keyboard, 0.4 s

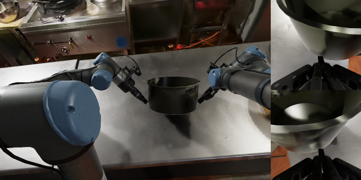R 249 732 489, -62 77 -18, 42 52 75, 0. L -24 730 504, 60 76 -25, 33 -52 -79, 0. Camera 827, -8 78 62, 99 10 0

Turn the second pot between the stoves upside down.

R> d1 r6 w8 k1 L> r7 w8 k1 x1
